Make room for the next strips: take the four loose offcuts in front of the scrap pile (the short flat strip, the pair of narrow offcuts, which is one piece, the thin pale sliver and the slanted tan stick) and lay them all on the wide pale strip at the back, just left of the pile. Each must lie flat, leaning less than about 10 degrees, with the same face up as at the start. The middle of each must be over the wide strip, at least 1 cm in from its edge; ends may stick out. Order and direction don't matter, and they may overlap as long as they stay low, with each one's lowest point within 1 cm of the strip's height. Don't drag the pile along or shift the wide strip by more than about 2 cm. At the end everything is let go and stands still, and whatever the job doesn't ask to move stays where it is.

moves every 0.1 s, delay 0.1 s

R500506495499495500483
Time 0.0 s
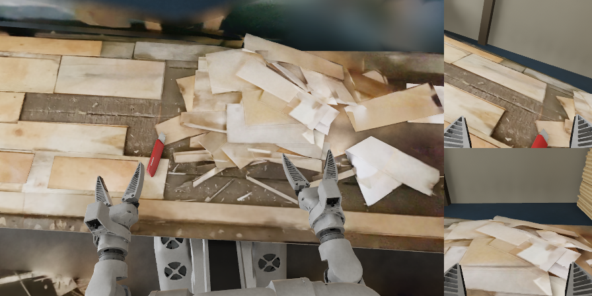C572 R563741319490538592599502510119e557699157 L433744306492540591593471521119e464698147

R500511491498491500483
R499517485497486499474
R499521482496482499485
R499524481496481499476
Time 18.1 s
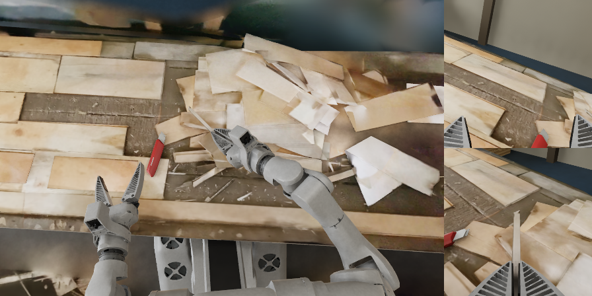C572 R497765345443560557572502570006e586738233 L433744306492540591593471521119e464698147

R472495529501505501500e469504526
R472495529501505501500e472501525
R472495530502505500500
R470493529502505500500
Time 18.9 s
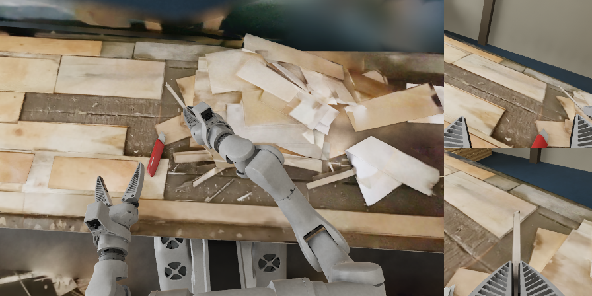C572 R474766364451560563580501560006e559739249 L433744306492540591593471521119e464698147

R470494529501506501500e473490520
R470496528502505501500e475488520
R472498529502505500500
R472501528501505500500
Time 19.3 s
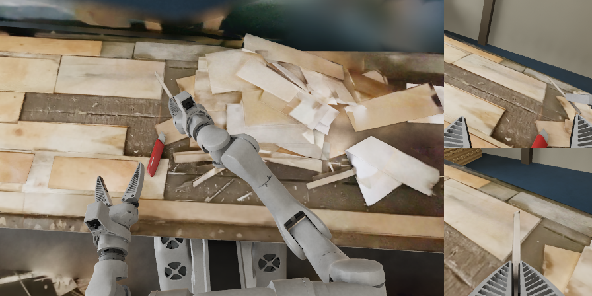C572 R464766372455560566583502556006e549735255 L433744306492540591593471521119e464698147

R471505526501505501500
R474509525502505501500
R479515520502504500500
R485515517501503500500
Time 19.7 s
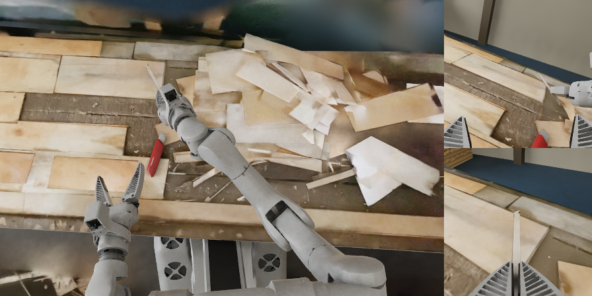C572 R452771382459560569587502550006e538730260 L433744306492540591593471521119e464698147

R489513514
R493505509
R495504506
R496506506
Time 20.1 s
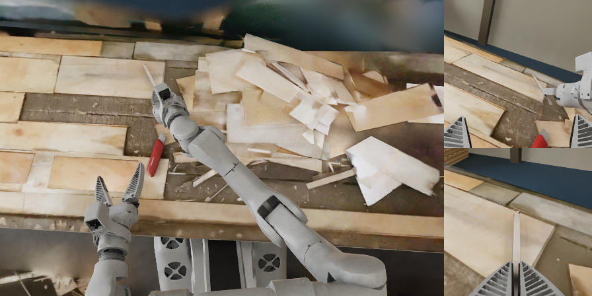C572 R448777386461560570588502548006e534727262 L433744306492540591593471521119e464698147

R496507506501501500500
R497505506
R497503505e503499506
R498502505e504499506
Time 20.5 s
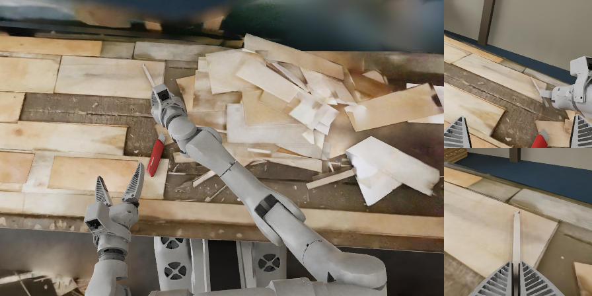C572 R446781386461560569588502548006e533726263 L433744306492540591593471521119e464698147

R503502508502502500500
R502503507
R499503505
R499500504
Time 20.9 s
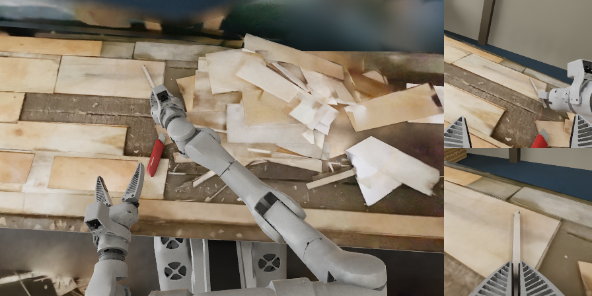C572 R446783387461560570588502547006e533726264 L433744306492540591593471521119e464698147

R499497503
R500497503e504500504
R500497503e504500504
R504497505
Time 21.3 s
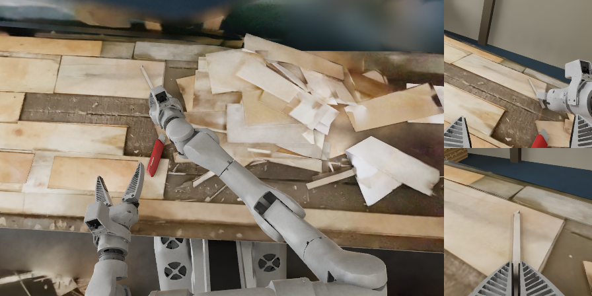C572 R445783387461560570588502548006e533725264 L433744306492540591593471521119e464698147

R503498504
R502498503
R502499502
hold
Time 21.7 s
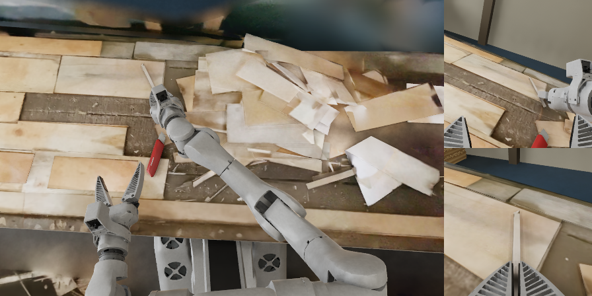C572 R446783388461559571588502547006e533725265 L433744306492540591593471521119e464698147

hold
hold
hold
hold
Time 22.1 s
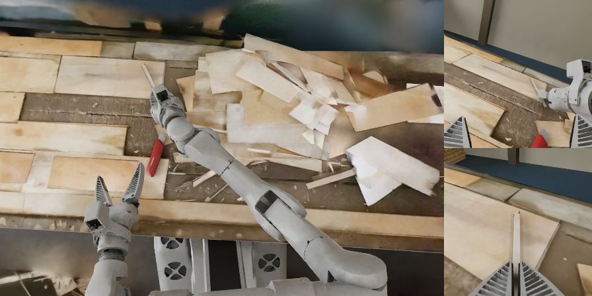C572 R446783388462559571588501547006e534725265 L433744306492540591593471521119e464698147

hold
R499500500500500500516
R499500500500500500516
R500500499500500500510
hold
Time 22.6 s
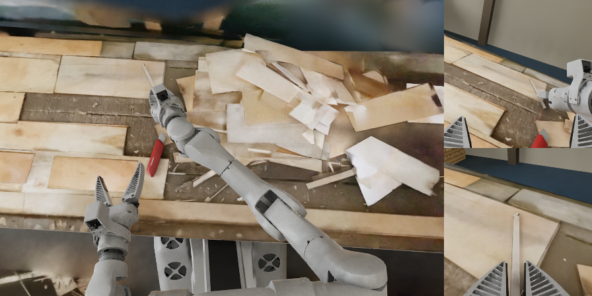C572 R446782388462559571588501547019e534725265 L433744306492540591593471521119e464698147

hold
R500503499
R500503499
R502496498
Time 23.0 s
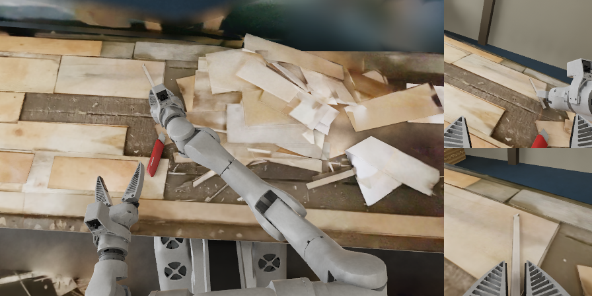C572 R446782388462559571588501547020e534725265 L433744306492540591593471521119e464698147

R503489498
R511480496500502500500 Le481497495
R516473495 Le474496493
R517471493500502500500 L504504502499505502488
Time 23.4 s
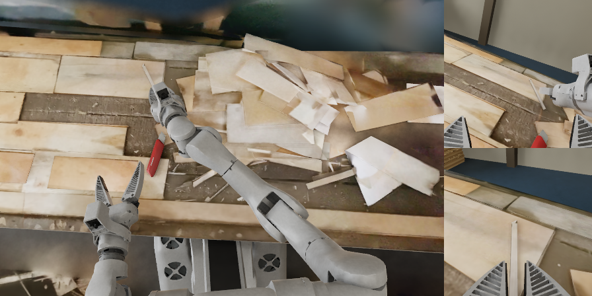C572 R448775387462558572589502546020e535727264 L433744307492540591593471521119e461698147

R520472493500503499500 L507508504499510502488
R521474491500503499500 L512511508498515502482e452512505
R522474490500503500500 L515513511498518502489e442515509
R525477490500503500500 L518513513498521503482
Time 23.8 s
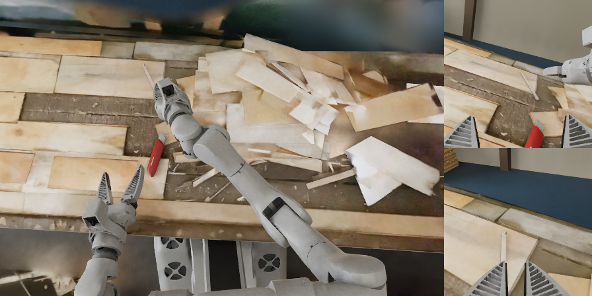C572 R455763385465557574591501542020e537729261 L436748308504542591596474508097e449700148

R526478489501503500500 L517513513499521503488
R528482488501504500500 L516512513499520504482
R530484487500504500500 L515512513499520504489
R532487487500504500500 L514511513499520504482
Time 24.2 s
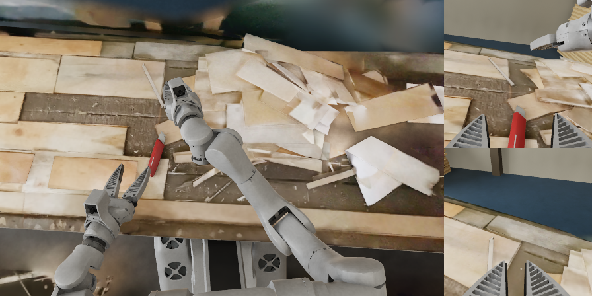C572 R465753381468556577593502537020e539732256 L442754311527545585596478481072e430705155

R532489487501505500500 L513511513500520504489
R534493485501505499500 L513511513500520505495
R534495485500505499500 L511510515501520506500
R535497485500505500500 L512509515502520505500
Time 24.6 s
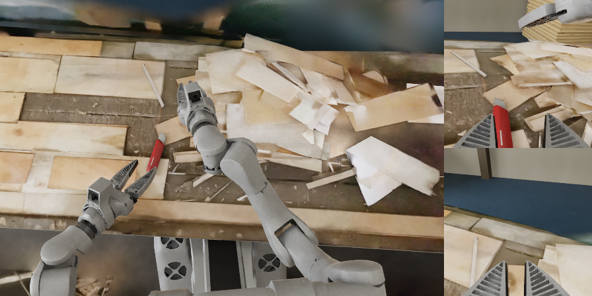C572 R478748376474554580595501531020e541735250 L448761314547549573588482455056e412708167

R535498485501505500500 L512509515502520505500
R536500485501505500500 L511509516502520505500
R536501485500505500500e504506474 L510508516502520505500
R537502485500505499500e503505473 L508505517503520505500
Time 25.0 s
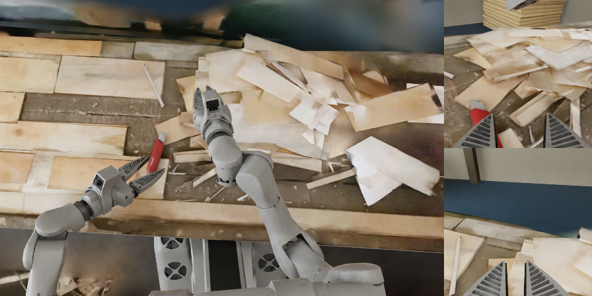C572 R489746371478553582597502525020e544737243 L453766316562551560575486435056e400707181

R534502484501505500500 L507502518504519505500
R535502485501505500500 L506499519504519505500
R537502486501505500500 L506497519504519505500
R537501486501505499500 L505497521505518505500
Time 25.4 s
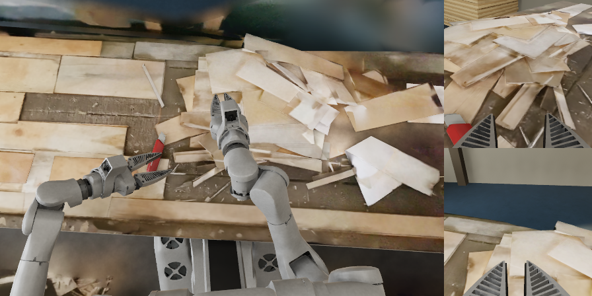C572 R505745364484552584598502518020e547740232 L460771319575554538550490414056e390706203

R536501486501505499500e508501473 L504498522505518504500
R537501486501506500500e507500472 L504501523506518504500e491485560
R535504484500505500500 L502503525507518504500e495485561
R536503485501505500500 L499507526507517504500
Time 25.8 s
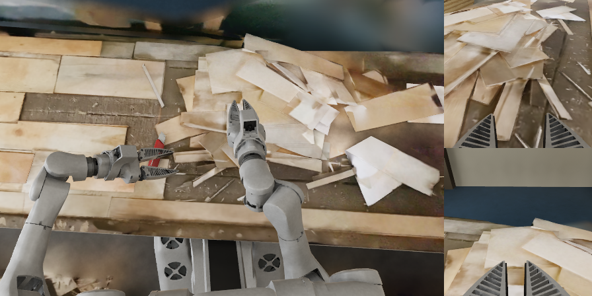C572 R519745359490550586599501510020e551740223 L466777320581556516524493403056e388705225

R536502486502505500500 L500511529507516503500
R536502486501505500500 L501502524505509500500
R533502487501505499500e509496475 L498490521505501499500e496485518
R520501491501503500500 L494491510503498500500e490479507
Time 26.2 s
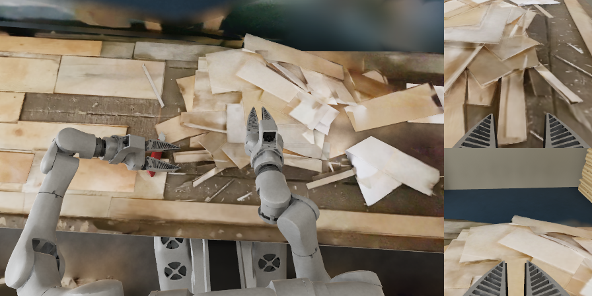C572 R531745354496549587600501504020e557740214 L468783325581559503505498400056e392706242

R517499492500503500500 L489493511503497501500
R518497494 L491493511502497500500
R518497494501503499500 L494494509502497499500
R513499494 L496496506e493483506
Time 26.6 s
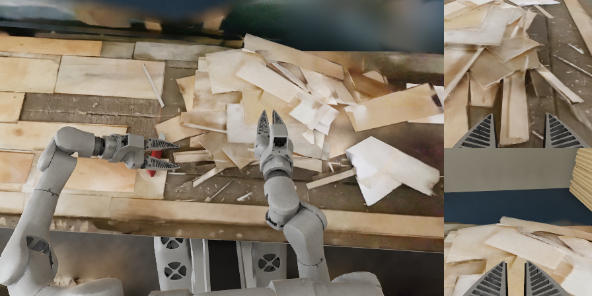C572 R539744350500548588600501500020e558739208 L467782326581559503505500400056e389701244

R511499496 L496498504e493481508
R510498497500501500500 L493497506
R506498498 L499498503
R505498498500501500500 L501502498
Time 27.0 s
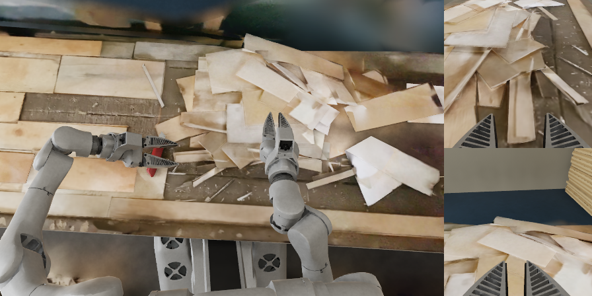C572 R543744349502547588600501498020e560738205 L466780328581558505506501400056e388698246

R505500497 L500502498e497487507
R506500497 L500500500e496486508
R507499498500501500500 L496496505
R504500498
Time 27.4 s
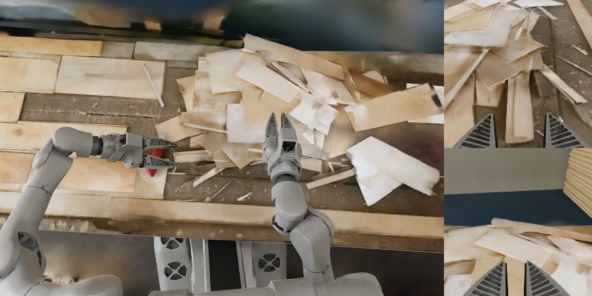C572 R545743348503547588600501497020e560738205 L466781328581558505506501400056e387695247

R501501499 L501502498
L500502498
hold
hold
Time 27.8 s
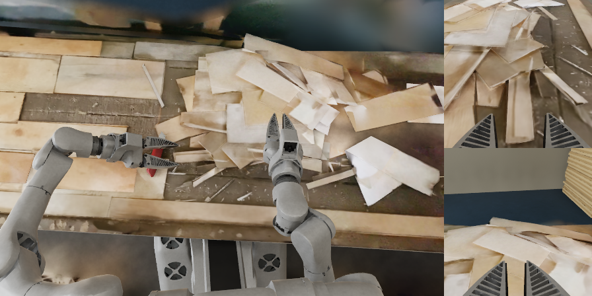C572 R546743348503547588600501496020e560738204 L466781328581558505506500400056e387695247

hold
hold
hold
hold
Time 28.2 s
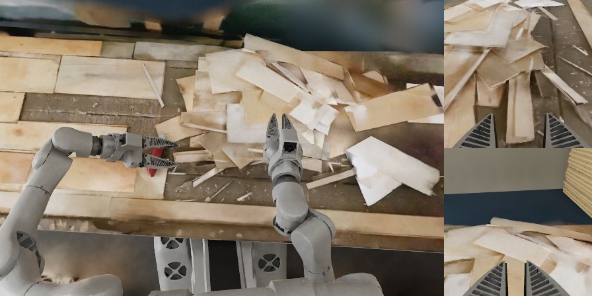C572 R546743348503547588600501497020e560738204 L466781328581558505506501400056e387694247

L502501500500500500495
L504502500499500500495
L506502500499500500491
L506503500500500500491
L505504500500500501494e499494505
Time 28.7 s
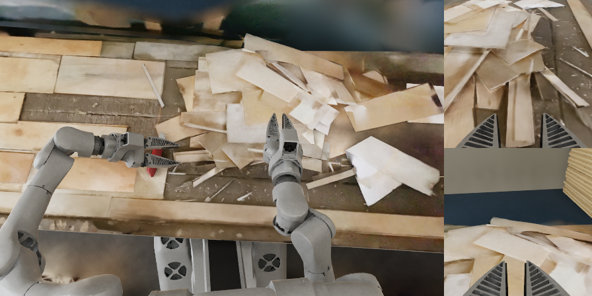C572 R546743348503547588600501497020e560738204 L468781328581558505506500400046e387694248

L505505499e499493506
L503499504
L504500503
L503502500
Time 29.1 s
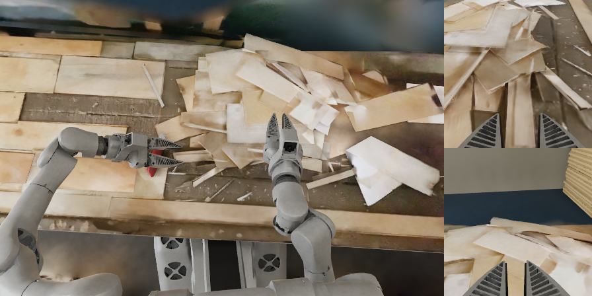C572 R546743348503547588600501497020e560738204 L470782328581559505506500400042e387693249

L503503500
L503505500
L503507499
L502506500e500496505
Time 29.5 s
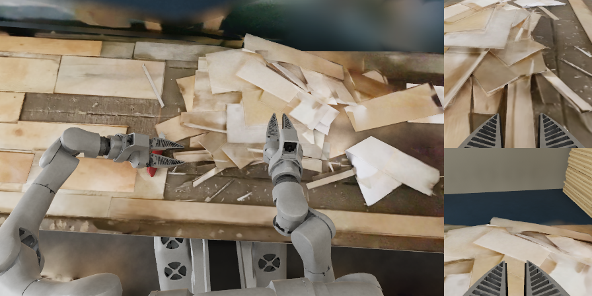C572 R546743348503547588600501497020e560738204 L471783328581558505506501400042e387693250

L501505499e500495506
L497500504
L497501503
L499503501
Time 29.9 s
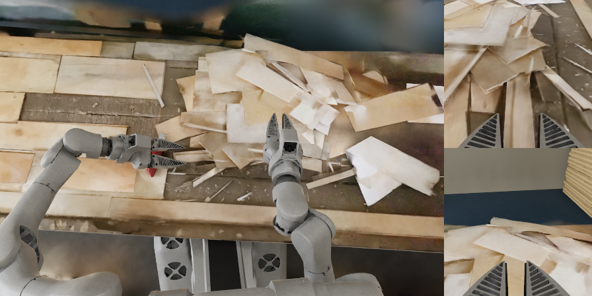C572 R546743348503547588600501497020e560738204 L472784328581559505506500400042e388693251

L500503500
L501503499
L500503499
L500500500
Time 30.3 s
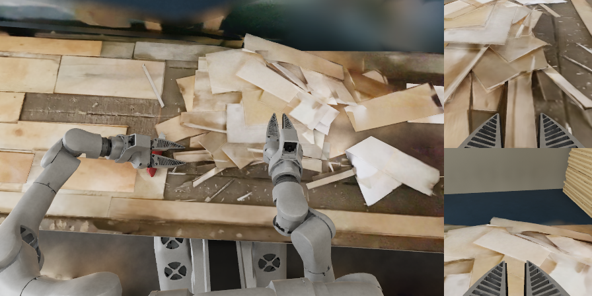C572 R546743348503547588600501497020e560738204 L472785328581559506507501400042e388693251

hold
hold
hold
L499503499500500500495
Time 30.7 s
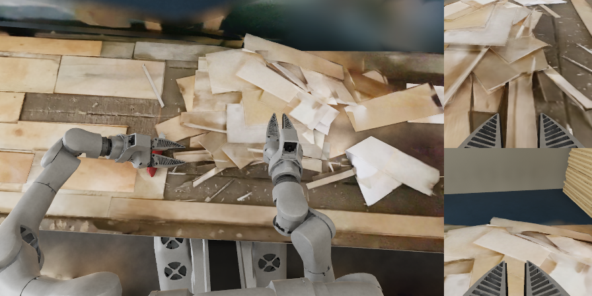C572 R546743348503547588600501497020e560738204 L472784328581558506506501400042e388693251

L500503499500500500495
L500503499500500500491
L501502499500500500491
L500502499500500500491
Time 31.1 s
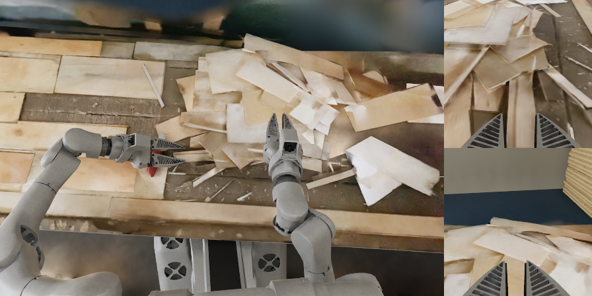C572 R546743348503547588600501497020e560738204 L471785329581559506507501400032e388693251

L500502499500500500491
L500502499500500500491
L500502499500500500495
L500502499500500500495
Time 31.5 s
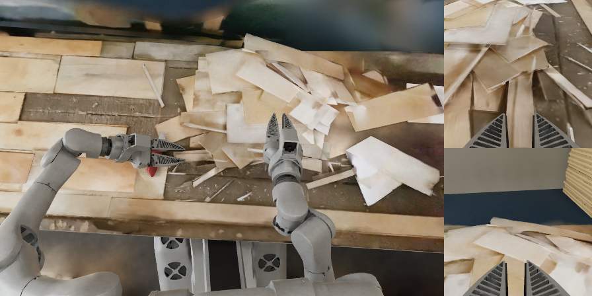C572 R546743348503547588600501497020e560738204 L472785329581558506507501400029e388693251

L500502499500500500495
L500502499500500500505
L500502499
L499498499499500503507
L497495499499500505500
L490492500500500507500
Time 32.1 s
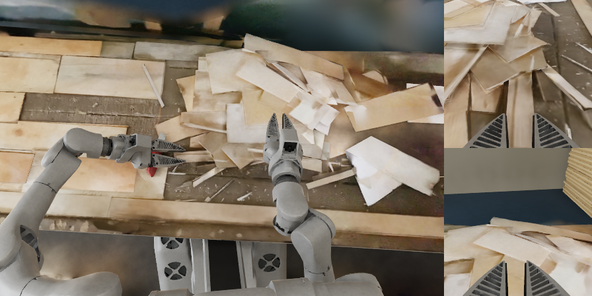C572 R546743348503547588600501497020e560738204 L472785328580560505506500400029e387692251

L485491501500499508500
L480490502500499507500
L477491502500500507500
L475492500500500506500
